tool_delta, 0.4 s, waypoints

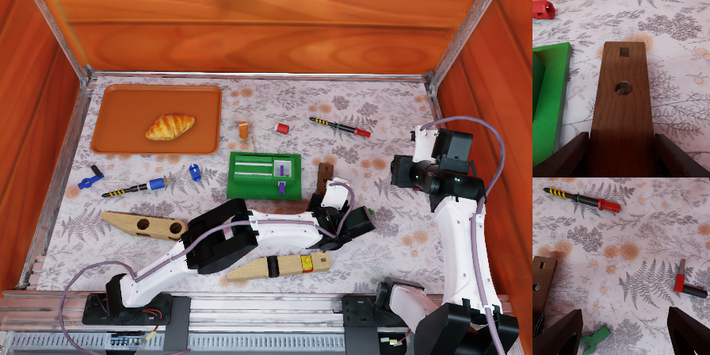R 352 754 443, 0 76 64, 100 1 -1, 60. L 184 915 440, 7 54 84, 98 10 -15, 42. Camera 957, 2 88 48, 100 -3 0

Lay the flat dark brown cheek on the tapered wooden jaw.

R500500500500500500499 L497505423470505506458
